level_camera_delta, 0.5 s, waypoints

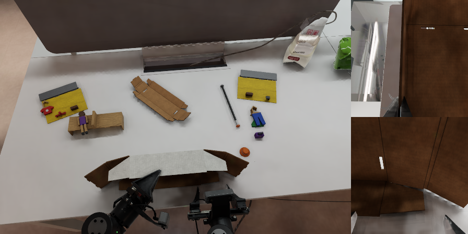R 111 706 157, -7 34 94, 100 1 8, 87. L -51 588 169, 63 0 78, 0 100 1, 3. Camera 748, 0 86 51, 100 0 0

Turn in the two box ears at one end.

R491519540500499500501 L500500500500500500497
